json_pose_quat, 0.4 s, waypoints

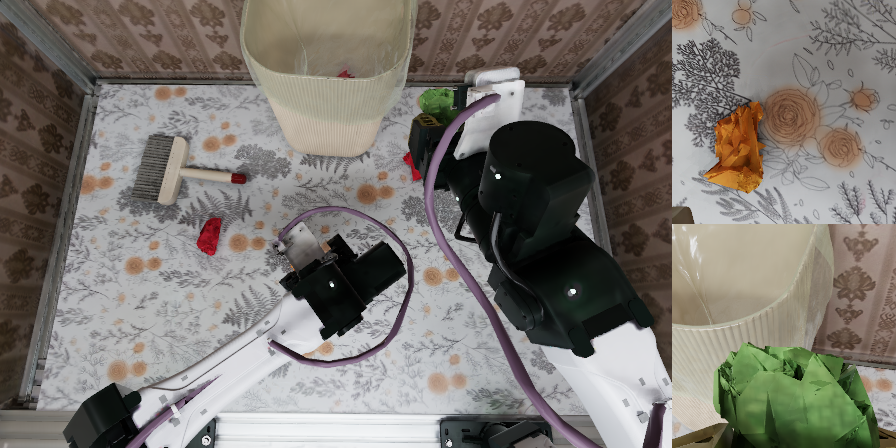R 450 -141 354, 90 18 -39, 19 -98 -1, 40. L 313 26 103, 44 23 -87, 63 -77 11, 70. Camera 214 -14 750, 25 0 -97, 1 -100 0
{"right": {"position": [0.450, -0.141, 0.354], "rotation": [0.055, -0.831, -0.079, -0.547], "gripper": 0.040}, "left": {"position": [0.313, 0.026, 0.103], "rotation": [0.033, -0.904, -0.339, -0.257], "gripper": 0.070}}

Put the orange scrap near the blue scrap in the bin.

{"right": {"position": [0.532, -0.072, 0.409], "rotation": [0.054, -0.775, -0.068, -0.626], "gripper": 0.000}, "left": {"position": [0.300, 0.045, 0.088], "rotation": [0.089, -0.908, -0.329, -0.243]}}
